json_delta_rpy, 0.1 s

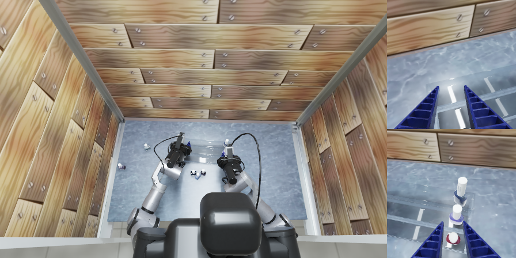R 464 -111 134, 80 8 -60, 11 -99 0, 31. L 557 122 104, 80 -27 -53, -32 -95 0, 41. Camera 34 55 1302, 45 1 -89, -1 -100 -2

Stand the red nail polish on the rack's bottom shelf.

{"right": {"position": {"x": 1.2, "y": -0.2, "z": 3.5}, "rotation": {"roll": 0.0, "pitch": -0.1, "yaw": 0.1}, "grip": 0.31}, "left": {"position": {"x": 0.7, "y": -0.6, "z": 1.9}, "rotation": {"roll": -0.1, "pitch": -0.2, "yaw": 0.0}}}
